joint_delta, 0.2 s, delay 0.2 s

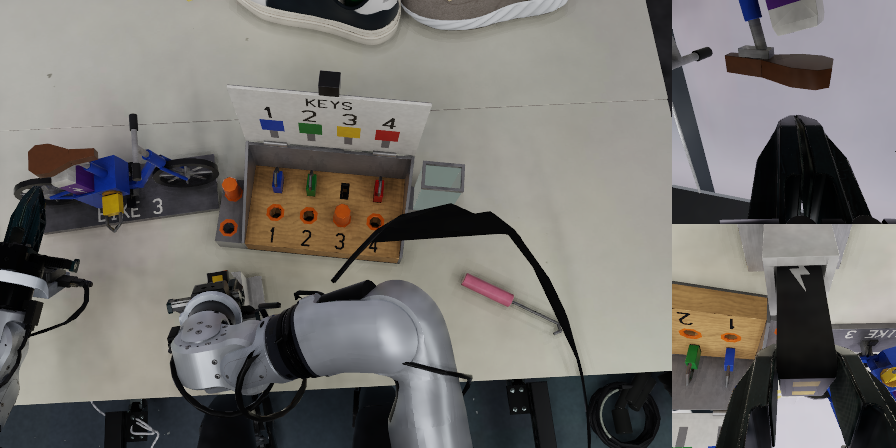R joints -118 -15 97 -11 -9 18 65, 257 90 108, 50 8 -87, -14 99 1, 26. L joints -14 88 -41 4 92 34 6, 359 292 172, 99 -16 0, 16 99 0, 0. Camera 133 -46 835, 27 -1 -96, -3 -100 0

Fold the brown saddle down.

R519526521512488520491474
